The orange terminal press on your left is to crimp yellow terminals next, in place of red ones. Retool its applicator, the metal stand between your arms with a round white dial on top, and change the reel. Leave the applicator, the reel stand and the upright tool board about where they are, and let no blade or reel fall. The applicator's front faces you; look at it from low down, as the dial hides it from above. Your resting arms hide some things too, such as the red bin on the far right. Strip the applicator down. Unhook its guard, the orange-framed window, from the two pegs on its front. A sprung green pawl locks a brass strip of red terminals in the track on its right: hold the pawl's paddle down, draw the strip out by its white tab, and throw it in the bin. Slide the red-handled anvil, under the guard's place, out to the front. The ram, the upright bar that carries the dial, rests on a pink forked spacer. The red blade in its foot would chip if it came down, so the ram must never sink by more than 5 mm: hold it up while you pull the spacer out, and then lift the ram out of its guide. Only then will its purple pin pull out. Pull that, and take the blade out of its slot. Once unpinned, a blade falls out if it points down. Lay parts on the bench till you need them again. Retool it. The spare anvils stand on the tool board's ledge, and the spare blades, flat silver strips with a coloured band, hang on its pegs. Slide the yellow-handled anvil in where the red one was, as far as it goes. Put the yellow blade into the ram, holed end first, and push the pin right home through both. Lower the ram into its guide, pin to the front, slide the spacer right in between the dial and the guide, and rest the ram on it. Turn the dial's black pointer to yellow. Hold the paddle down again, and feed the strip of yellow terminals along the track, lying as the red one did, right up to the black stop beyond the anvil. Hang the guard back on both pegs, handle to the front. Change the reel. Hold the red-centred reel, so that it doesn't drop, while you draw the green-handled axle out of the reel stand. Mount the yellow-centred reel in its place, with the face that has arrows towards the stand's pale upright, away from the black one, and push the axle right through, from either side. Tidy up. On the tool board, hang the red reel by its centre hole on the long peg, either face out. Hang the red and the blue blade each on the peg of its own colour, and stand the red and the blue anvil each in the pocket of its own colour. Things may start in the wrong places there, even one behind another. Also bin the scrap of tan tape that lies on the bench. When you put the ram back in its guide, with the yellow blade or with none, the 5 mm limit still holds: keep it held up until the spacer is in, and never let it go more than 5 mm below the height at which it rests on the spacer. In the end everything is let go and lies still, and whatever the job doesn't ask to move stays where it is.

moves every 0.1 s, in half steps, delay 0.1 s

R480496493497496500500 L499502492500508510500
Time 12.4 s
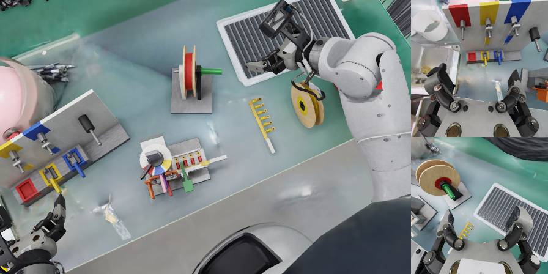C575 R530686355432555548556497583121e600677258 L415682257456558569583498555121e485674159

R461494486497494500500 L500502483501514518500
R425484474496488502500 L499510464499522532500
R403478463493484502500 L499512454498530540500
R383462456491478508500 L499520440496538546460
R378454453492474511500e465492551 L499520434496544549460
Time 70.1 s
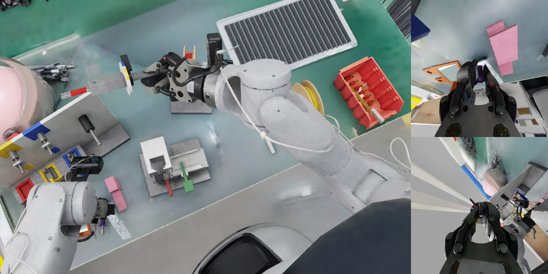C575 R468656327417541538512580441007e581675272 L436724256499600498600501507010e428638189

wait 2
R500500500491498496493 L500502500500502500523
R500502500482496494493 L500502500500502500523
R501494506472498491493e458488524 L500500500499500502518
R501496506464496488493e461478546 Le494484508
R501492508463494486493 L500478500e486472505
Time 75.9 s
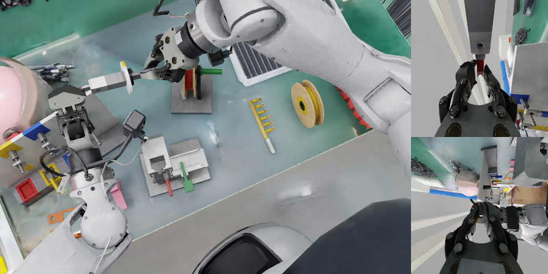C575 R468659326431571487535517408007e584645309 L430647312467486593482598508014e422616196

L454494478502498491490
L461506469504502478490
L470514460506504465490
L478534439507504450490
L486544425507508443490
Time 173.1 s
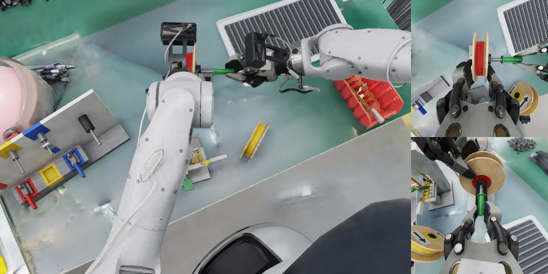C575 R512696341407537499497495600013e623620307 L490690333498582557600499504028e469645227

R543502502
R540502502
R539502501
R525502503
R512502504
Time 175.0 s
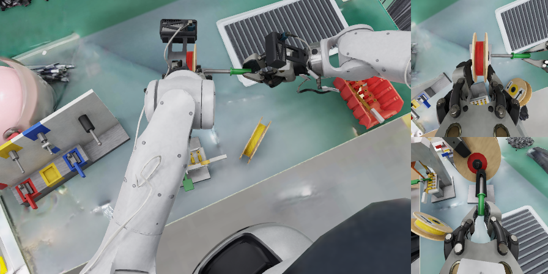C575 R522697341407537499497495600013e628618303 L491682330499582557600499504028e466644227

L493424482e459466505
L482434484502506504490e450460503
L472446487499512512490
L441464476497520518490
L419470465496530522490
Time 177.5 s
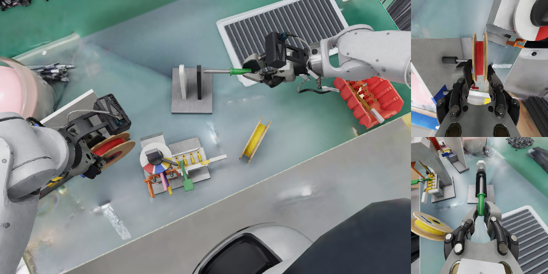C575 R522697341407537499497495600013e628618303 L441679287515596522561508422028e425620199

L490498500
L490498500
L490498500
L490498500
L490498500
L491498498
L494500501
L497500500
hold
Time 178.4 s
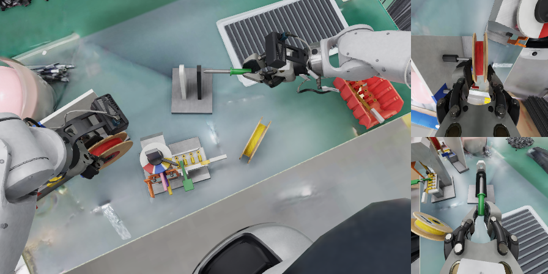C575 R522697341407537499497495600013e628618303 L440679287514597522562509422028e424620199

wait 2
L496498505497502498490
L494498508492502494490
L494500508494500495490
L497500508e497464510
L498500506e494458508
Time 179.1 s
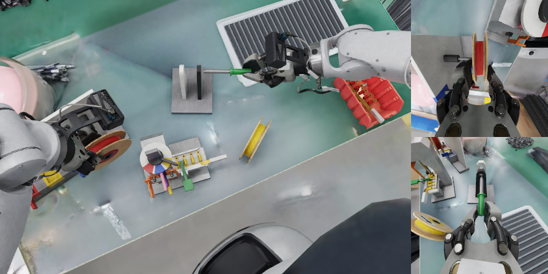C575 R522697341407537499497495600013e628618303 L439679288518597519562504422028e425619202

L488498503
L488500503
L491500508
L493500512e503476512
L496500509e502472511
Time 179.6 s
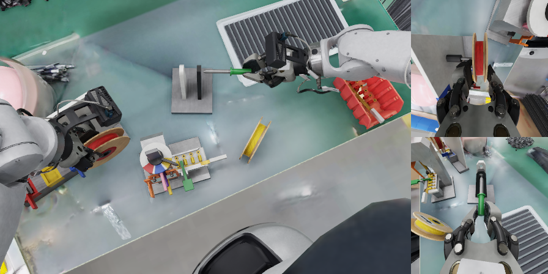C575 R522697341407537499497495600013e628618303 L437679290517597518562504422028e425614203

L492500507
L493500510
L492500511
L493500512
L492500514
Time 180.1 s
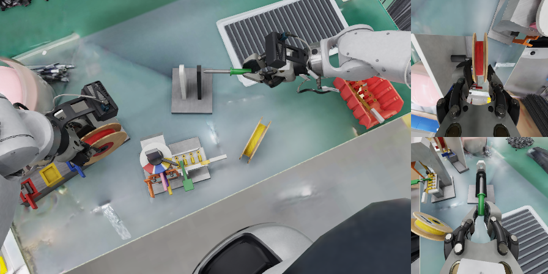C575 R522697341407537499497495600013e628618303 L436679292517597518562504422028e426610206

L493500510e506484512
L493500510e504484511
L491500508
L492500511
L492502511
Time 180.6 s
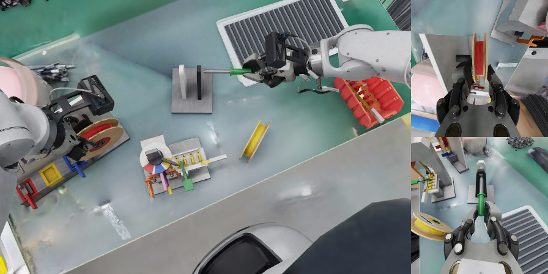C575 R522697341407537499497495600013e628618303 L434679295517597518562504422028e427608209

L493502512
L496500509
L499500504
hold
hold
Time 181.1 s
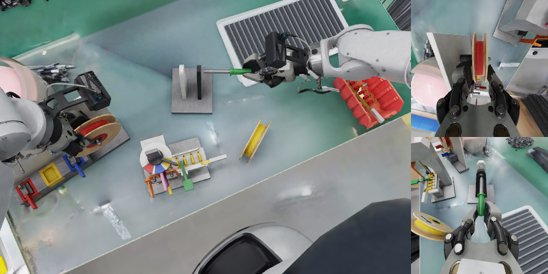C575 R522697341407537499497495600013e628618303 L432679297517597518562504422028e428608211

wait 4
L500502500
L501504498
L501504498500500500518
L501504498500500500518
L501502498500500500516
hold
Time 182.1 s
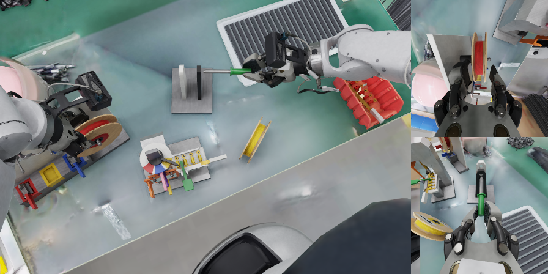C575 R522697341407537499497495600013e628618303 L432679297517597518562504421043e428608210

L498482493502500501500
L493464490505498504500e484472478
L488446489508498506500e481464469
L488442486507500508500
L502452497506498505500
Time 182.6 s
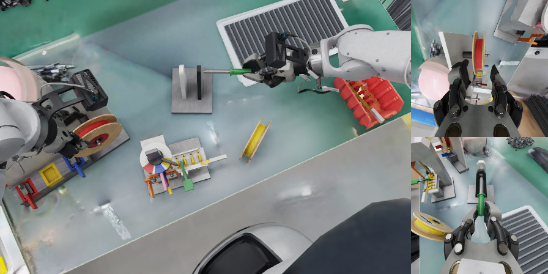C575 R522697341407537499497495600013e628618303 L432672296514596522562509422045e426604207

L518462509506494502500
L551478528506492499500
L573484546508492499500
L603498556507492498507
L612508557506490495507
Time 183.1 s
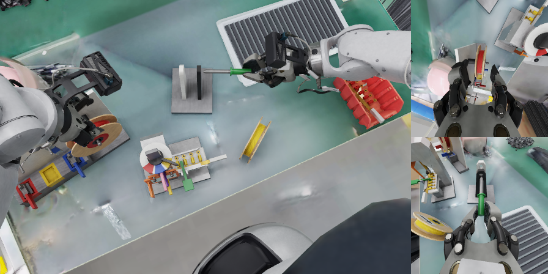C575 R522697341407537499497495600013e628618303 L442665302512595529567514427046e428601210

L623524546502490491500
L623534536500488490500
L623544519496486489500
L624550504494486488500e539548538
L624556487494486488500e534552528
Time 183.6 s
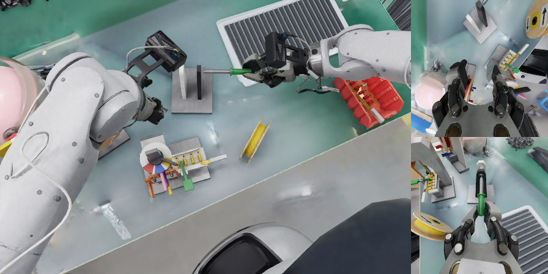C575 R522697341407537499497495600013e628618303 L472672311514594532577510437051e437606222

L625558475494486488500
L622556466494488491500
L620558459495488494500
L616554454495488496500
L613552451497490498500
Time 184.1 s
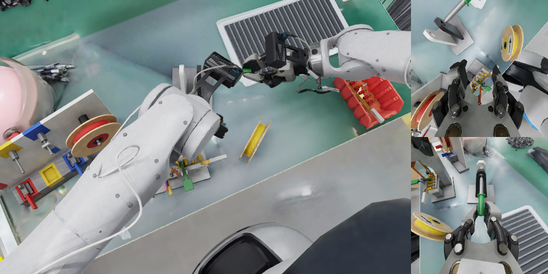C575 R522697341407537499497495600013e628618303 L502685305517594531586502449051e446617228

L596546457497492498500e539546514
L581540461497494498500e537546510
L560530469
L548522476498498499500
L522512487
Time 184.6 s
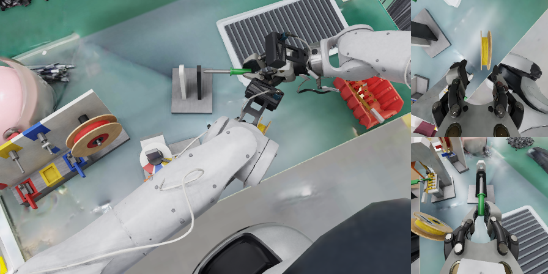C575 R522697341407537499497495600013e628618303 L522694296516594531589500455051e454625231

L512506491
L501502496
L500502497
L500504497
L500504497
L500504497
L500502497
L500502497
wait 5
L502514501
L506528505
L508538509
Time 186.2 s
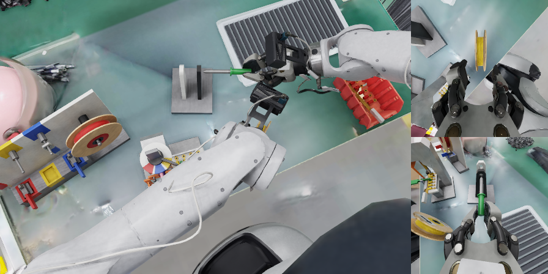C575 R522697341407537499497495600013e628618303 L524696295516594531589500455051e456627231

L509538512
L506534512
L507530510
L505518506500500500460
L503506502500500500460
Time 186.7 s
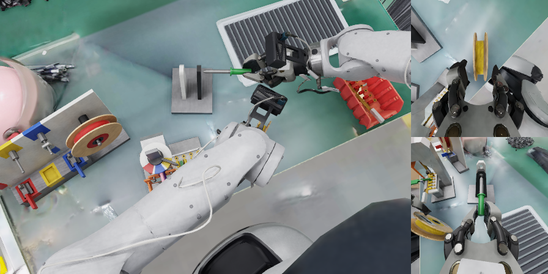C575 R522697341407537499497495600013e628618303 L526704297516594531589500455046e460630232

L503500502501502498460
L503500502501502498472
L500500503500500500472
L499500502500500500472
hold
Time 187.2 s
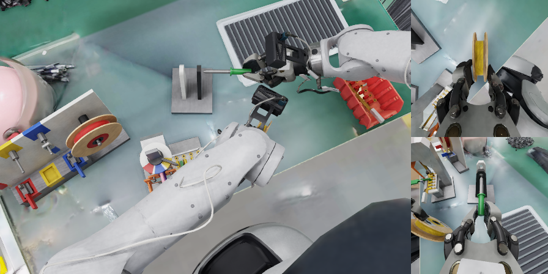C575 R522697341407537499497495600013e628618303 L526705298516594531589499455028e460630232

L499480502
L499462502
L494434515507492498490
L485420524510484497490
L463412540512474494490
L442410554516468492490
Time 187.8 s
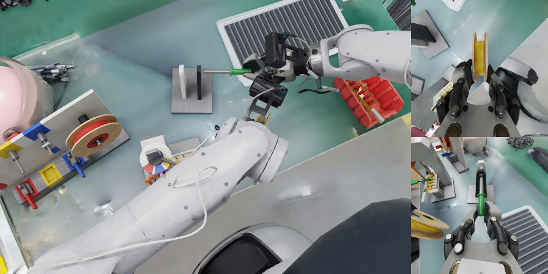C575 R522697341407537499497495600013e628618303 L524693300515593535593500462028e457626232

L416418560518468493490e463492480
L407428558516472495490e462496477
L404444553514472495490
L402452552514474498490
L410460551514476501490
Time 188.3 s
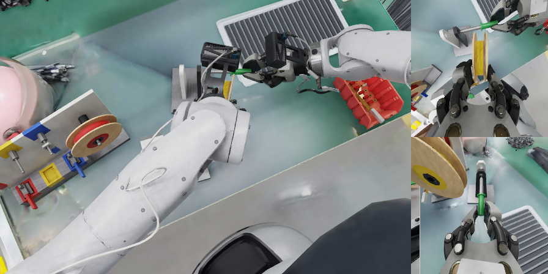C575 R522697341407537499497495600013e628618303 L505678312508587549599498487028e449624228

L421468546514478501490
L444478536510482500490
L457484528508484499490
L480490517506492499490e501510498
L491494508e501510498
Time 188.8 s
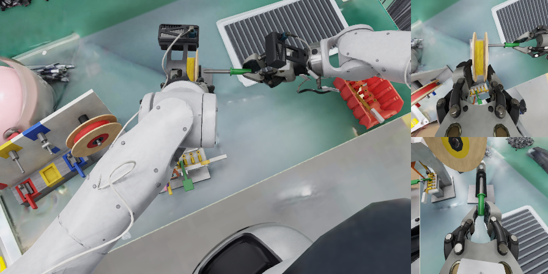C575 R522697341407537499497495600013e628618303 L491673321499582557600499503028e446623226

hold
L502496501
L500496503
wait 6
L501510506
L500520510
L500534517
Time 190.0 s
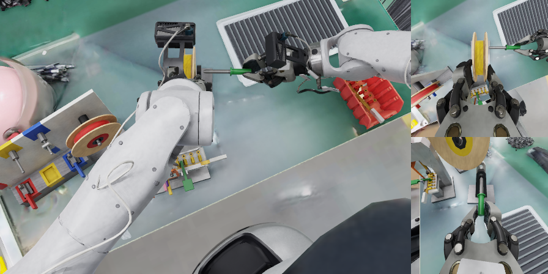C575 R522697341407537499497495600013e628618303 L491673322499582558600499503028e447624226

L501542523
L501546523
L501544523
L501544523
L501544523
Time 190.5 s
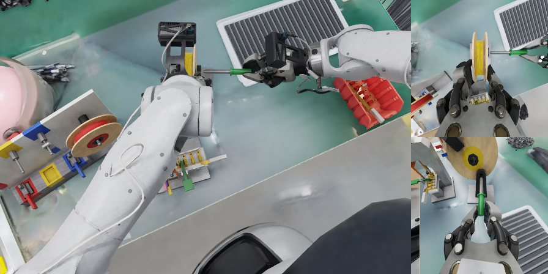C575 R522697341407537499497495600013e628618303 L491683328499582558600499503028e451628228

L500542520
L499538519
L500522510
L500510503
hold
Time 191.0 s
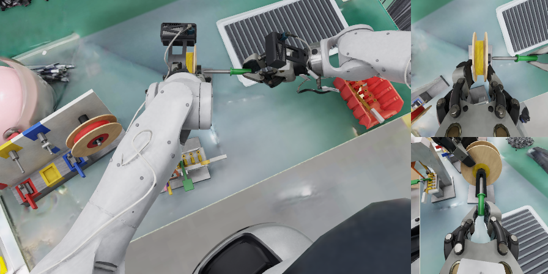C575 R522697341407537499497495600013e628619304 L491690332499582558600498503028e456630230

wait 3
R496500499
R492498501
R487498501
R484498501
R486498502
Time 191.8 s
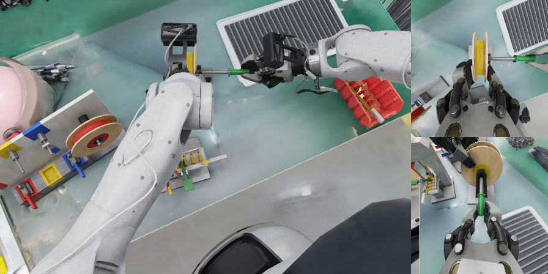C575 R520697341407537499497496600013e627619304 L491690333499582558600499503028e457630230

R484498501
R482496501
R500500500
R500500500
hold
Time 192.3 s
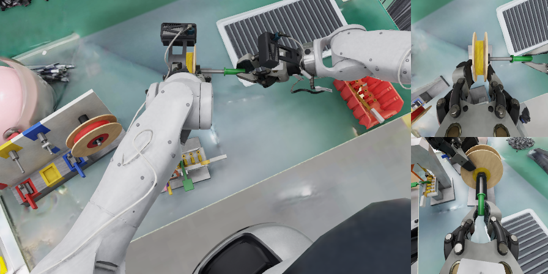C575 R518697342407537499497495600013e626619305 L490690333499582558600499503028e457630230

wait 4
R498500499
R496498499
R494498498
R493500500
R490500500
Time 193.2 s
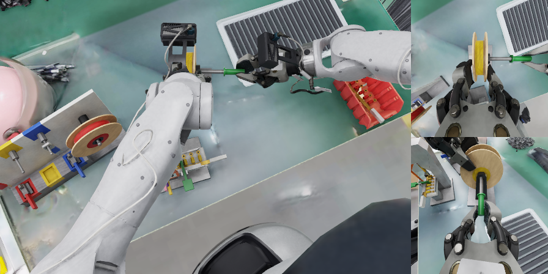C575 R518697341407537499498496600013e625619305 L490690333499582558600499503028e457630230

R490500500
R490500500
R490498500
R490498500
R487498501
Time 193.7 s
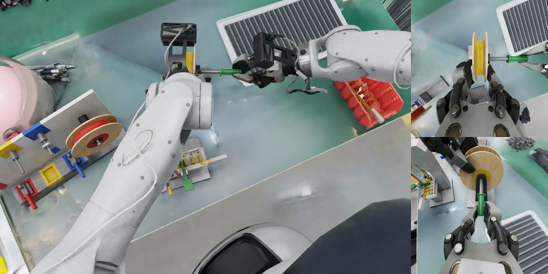C575 R515697341407537499498496600013e624620306 L490690333499582558600499503028e457630230

R484500501
R483500500
R487498501
R487498501
R487498501
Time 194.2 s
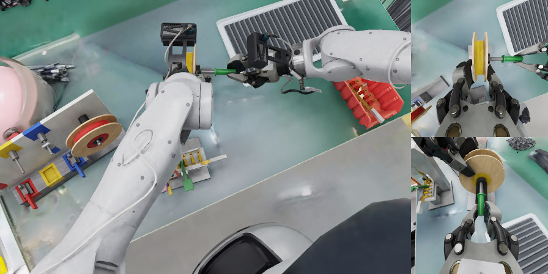C575 R512697341407537499498496600013e623621307 L490690333499582558600499503028e457630230

R484498501
R484500501
R490500500
R490498500
R490498500
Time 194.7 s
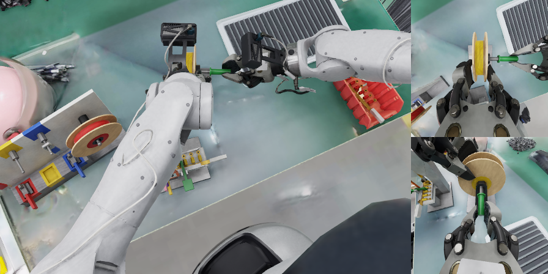C575 R509697341407537499498496600013e621621308 L490690333499582558600499503028e457630230

R488498499
R490500500
R489500502
R489500502
R487498501
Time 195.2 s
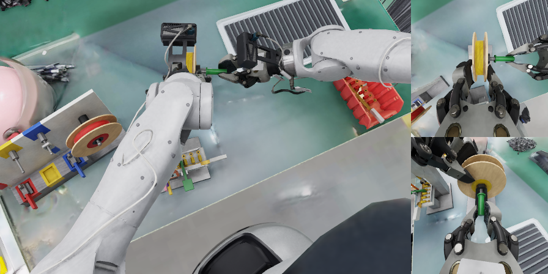C575 R507697341407537499498496600013e619622308 L490690333499582558600499503028e457630230

R486498499
R483498500
R483500500
R490500500
hold
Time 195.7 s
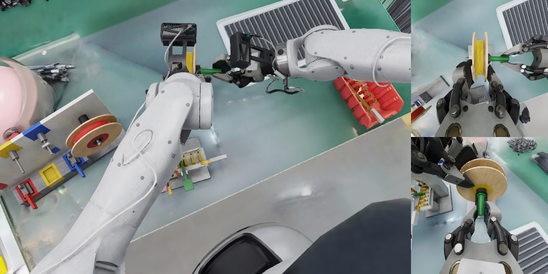C575 R504697341407537499498495600013e618622309 L490690333499582558600499503028e457630230

R500500500
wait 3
R500500500500500500522 L500500500500500503524
R500500500500500500522 L500500500500500503524
R500500500500500500518 L497500500500500500521
L489500502500498500506
R514494501 L486482489
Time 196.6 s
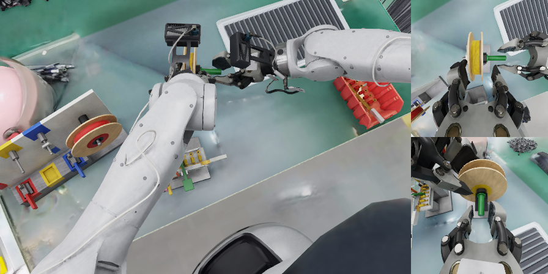C575 R504697341407537499497496600034e618622309 L492690332500582558600499502051e456630230

R527488500 L485466477
R545482503 L485446467
R554478505 L487438461
R548480506 L487444468
R538484506 L487456478
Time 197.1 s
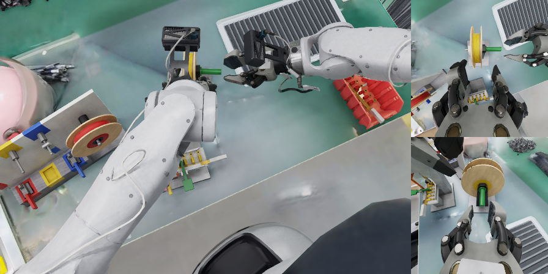C575 R512694341407537499497496600034e623620306 L492680324500582557600498502052e450628227

R520490503 L486476489
R510496503 L486490499
L485498504
L485498504
L485498504
L485498504
L485498504
L485498504
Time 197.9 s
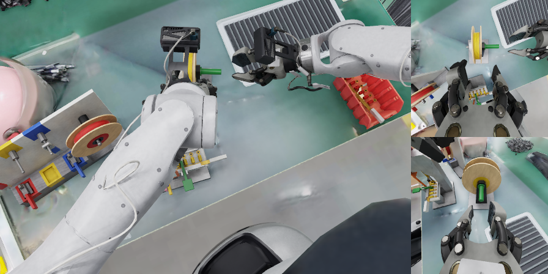C575 R515692341407537499498496600034e626618305 L492676322500582558600499502052e447626226

L489500502
L494500501
hold
hold
hold
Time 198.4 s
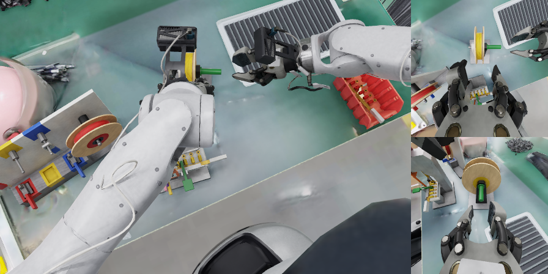C575 R515692341407537499498496600034e626618305 L491676322499582558600499503052e447626226

hold
hold
hold
hold
hold
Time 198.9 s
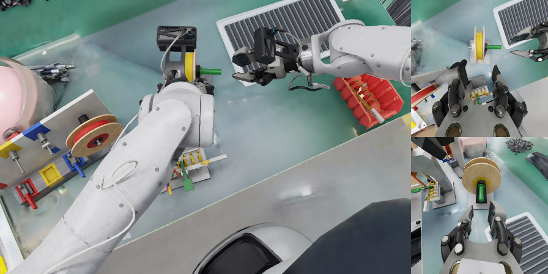C575 R515692341407537499498496600034e626618305 L491676322499582558600499503052e447626226

hold
hold
hold
hold
hold
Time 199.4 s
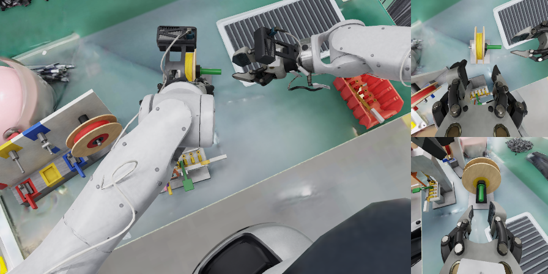C575 R515692341407537499498496600034e626618305 L491676322499582558600499503052e447626226

done
